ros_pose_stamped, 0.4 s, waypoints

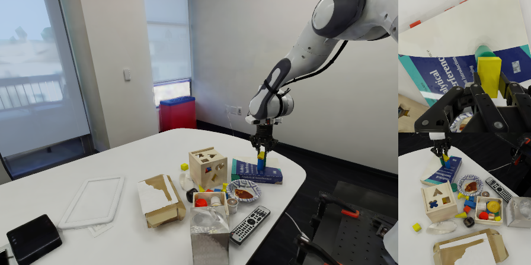R 520 -391 119, 0 0 -100, -100 -9 0, 29. Camera 155 518 612, 60 -71 -37, -77 -63 -4
pose: {position: {x: 0.5196, y: -0.3906, z: 0.1188}, orientation: {x: -0.739, y: 0.673, z: -0.001, w: 0.002}}
gripper: {position: 0.0289}

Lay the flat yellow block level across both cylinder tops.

pose: {position: {x: 0.5186, y: -0.3900, z: 0.1168}, orientation: {x: -0.739, y: 0.674, z: 0.001, w: 0.002}}
gripper: {position: 0.0659}
